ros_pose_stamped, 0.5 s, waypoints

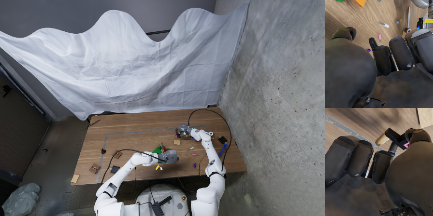R 668 -194 50, -2 14 -99, -98 -17 0, 20, tips -67 -151 218, -67 -180 219, -31 -144 124, -10 -148 121, 4 -150 111. L 410 -114 137, 50 -10 -86, 21 -95 23, 30, tips -52 141 226, -49 180 227, -23 143 133, -4 147 129, 11 154 117. Camera -90 -40 1311, 67 -1 -75, -6 -100 -3
right_pose: {position: {x: 0.6676, y: -0.1938, z: 0.0499}, orientation: {x: -0.764, y: 0.641, z: 0.053, w: 0.045}}
right_gripper: {position: 0.0202}
right_thumb: {thumb_x: -0.0668, thumb_y: -0.1507, thumb_z: 0.2182}
right_index: {index_x: -0.0670, index_y: -0.1800, index_z: 0.2194}
right_middle: {middle_x: -0.0314, middle_y: -0.1440, middle_z: 0.1242}
right_ring: {ring_x: -0.0099, ring_y: -0.1481, ring_z: 0.1214}
right_little: {little_x: 0.0043, little_y: -0.1496, little_z: 0.1107}
left_pose: {position: {x: 0.4101, y: -0.1144, z: 0.1372}, orientation: {x: 0.956, y: 0.134, z: 0.247, w: 0.087}}
left_gripper: {position: 0.0304}
left_thumb: {thumb_x: -0.0515, thumb_y: 0.1408, thumb_z: 0.2259}
left_index: {index_x: -0.0494, index_y: 0.1804, index_z: 0.2265}
left_middle: {middle_x: -0.0228, middle_y: 0.1433, middle_z: 0.1331}
left_ring: {ring_x: -0.0035, ring_y: 0.1471, ring_z: 0.1293}
left_little: {little_x: 0.0106, little_y: 0.1544, little_z: 0.1175}

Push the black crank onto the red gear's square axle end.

right_pose: {position: {x: 0.5987, y: -0.1997, z: 0.1300}, orientation: {x: -0.676, y: 0.662, z: 0.267, w: 0.183}}
right_gripper: {position: 0.0000}
right_middle: {middle_x: -0.0314, middle_y: -0.1440, middle_z: 0.1241}
right_ring: {ring_x: -0.0099, ring_y: -0.1480, ring_z: 0.1216}
right_little: {little_x: 0.0042, little_y: -0.1497, little_z: 0.1106}
left_pose: {position: {x: 0.4225, y: -0.1359, z: 0.2134}, orientation: {x: 0.879, y: 0.273, z: 0.221, w: 0.322}}
left_gripper: {position: 0.0320}
left_thumb: {thumb_x: -0.0514, thumb_y: 0.1411, thumb_z: 0.2258}
left_index: {index_x: -0.0493, index_y: 0.1801, index_z: 0.2264}
left_middle: {middle_x: -0.0228, middle_y: 0.1433, middle_z: 0.1330}
left_little: {little_x: 0.0105, little_y: 0.1545, little_z: 0.1174}
